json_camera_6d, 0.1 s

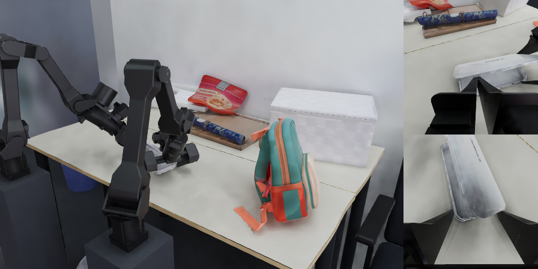R -120 111 1212, -28 54 79, 89 -16 42, 83. L -241 15 1283, 65 47 59, 48 34 -81, 0. Camera 601, 0 -92 -40
{"right": {"position": [-0.120, 0.111, 1.212], "rotation": [-0.357, -0.826, 0.437, 0.892, -0.161, 0.423], "gripper": 0.083}, "left": {"position": [-0.241, 0.015, 1.283], "rotation": [0.582, -0.813, 0.005, 0.482, 0.340, -0.807], "gripper": 0.000}}

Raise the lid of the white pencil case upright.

{"right": {"position": [-0.120, 0.111, 1.212], "rotation": [-0.355, -0.826, 0.438, 0.892, -0.160, 0.422], "gripper": 0.080}, "left": {"position": [-0.235, 0.004, 1.285], "rotation": [0.583, -0.812, -0.005, 0.475, 0.346, -0.809], "gripper": 0.000}}
